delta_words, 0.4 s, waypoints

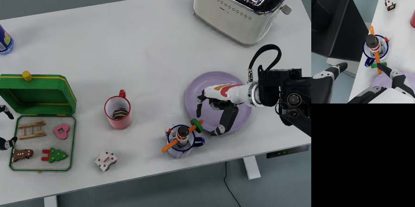R 121 774 259, -39 78 -48, -46 29 84, 54, tips -7 93 205, -9 170 211, -16 119 145, -37 124 145, -55 128 144. L -388 853 269, 37 93 6, -16 0 99, 54, tips -16 108 186, -13 188 188, 1 134 131, 21 141 129, 39 150 128. Camera 948, 0 93 37, 100 0 0

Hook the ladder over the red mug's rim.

R right 4 near 2 tipnear 2 cw 2 tipleft 1 open 7t500500500i500500500m500500500 L right 1 down 32 away 14 tipaway 0 open 7t500501500i500499500
